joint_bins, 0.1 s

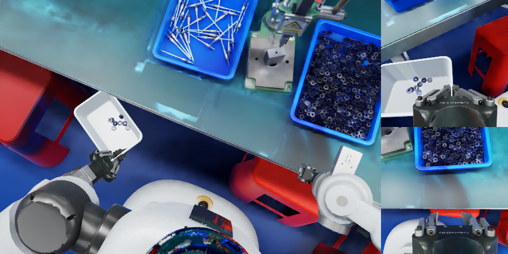R joints 24 26 -88 139 140 -11 69, 293 -199 111, 24 1 -97, 4 -100 0, 51. L joints 137 -61 -36 -113 -5 -2 6, 165 271 -72, 67 -25 -70, -48 -87 -14, 3. Camera 92 39 1241, 16 7 -99, 42 -91 0

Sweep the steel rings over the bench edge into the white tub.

128 128 128 128 128 128 128 128 131 122 123 127 121 129 124 0
